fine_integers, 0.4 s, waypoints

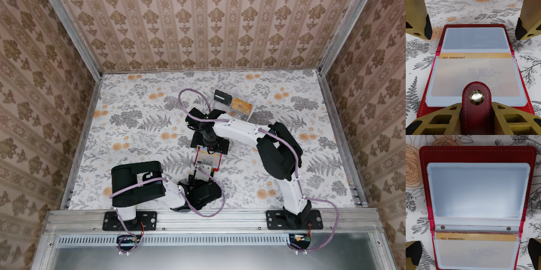R 279 -1 50, 11 3 -99, -22 -97 -5, 94. L 201 19 18, 88 -20 -42, -23 -97 -2, 21. Camera -166 -1 954, 49 3 -87, 0 -100 -3
27872,-55,4952,-30762,3430,-1711,9353,20060,1913,1754,25456,-3168,16266,2063

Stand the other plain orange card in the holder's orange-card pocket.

28098,112,4005,-30801,3566,-1887,9380,19870,1638,1869,25338,-3141,16172,0
